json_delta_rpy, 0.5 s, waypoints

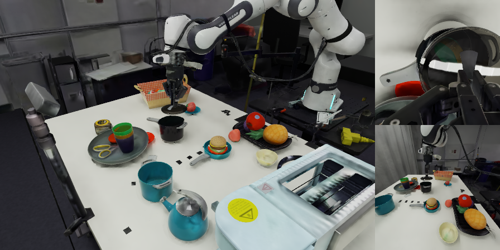R 712 -269 164, 13 8 -99, -13 99 6, 11. Camera 1254 546 622, -52 -69 -50, -80 60 -1

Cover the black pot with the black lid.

{"arm": {"position": {"x": 16.4, "y": -6.5, "z": -44.6}, "rotation": {"roll": 0.1, "pitch": 0.3, "yaw": -2.3}, "grip": 0.00}}
